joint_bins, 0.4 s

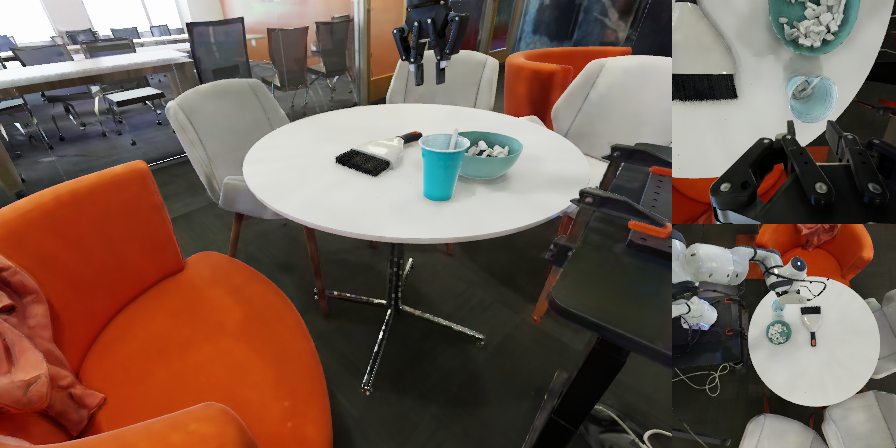R joints -40 17 43 -126 -15 129 -76, 509 26 232, -15 1 -99, -99 4 15, 40. Camera 186 618 359, 59 -58 -56, -73 -68 -6

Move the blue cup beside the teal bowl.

done
